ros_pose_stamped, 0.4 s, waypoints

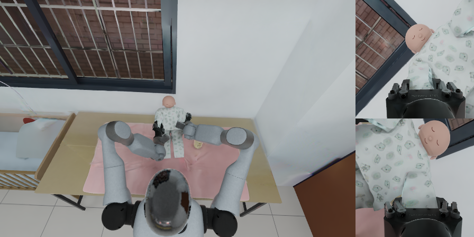R 707 -60 318, 84 9 -53, 53 -32 79, 71. L 657 141 309, 97 11 -20, -7 -70 -71, 49. Camera -128 -20 1312, 64 2 -77, 5 -100 2
right_pose: {position: {x: 0.7071, y: -0.0603, z: 0.3177}, orientation: {x: 0.697, y: 0.528, z: 0.416, w: 0.250}}
right_gripper: {position: 0.0707}
left_pose: {position: {x: 0.6572, y: 0.1412, z: 0.3087}, orientation: {x: -0.728, y: 0.264, z: -0.567, w: 0.281}}
left_gripper: {position: 0.0486}

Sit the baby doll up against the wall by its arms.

right_pose: {position: {x: 0.7720, y: -0.0749, z: 0.3170}, orientation: {x: 0.692, y: 0.453, z: 0.465, w: 0.316}}
right_gripper: {position: 0.0301}
left_pose: {position: {x: 0.7515, y: 0.1369, z: 0.3023}, orientation: {x: -0.644, y: 0.295, z: -0.658, w: 0.255}}
left_gripper: {position: 0.0069}
